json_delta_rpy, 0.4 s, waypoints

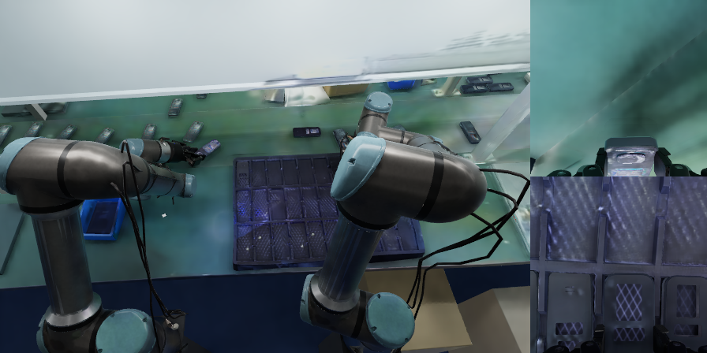R 548 -374 64, 1 0 -100, -6 100 0, 46. L 658 211 37, 47 -53 -71, 75 66 0, 45. Camera -120 -21 1028, 55 -2 -83, -6 -100 -2

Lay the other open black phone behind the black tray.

{"right": {"position": {"x": 28.2, "y": 38.1, "z": 4.3}, "rotation": {"roll": -0.2, "pitch": 0.4, "yaw": 27.5}, "grip": 0.07}, "left": {"position": {"x": 10.8, "y": -46.0, "z": -0.9}, "rotation": {"roll": -0.1, "pitch": 0.3, "yaw": -11.2}, "grip": 0.06}}
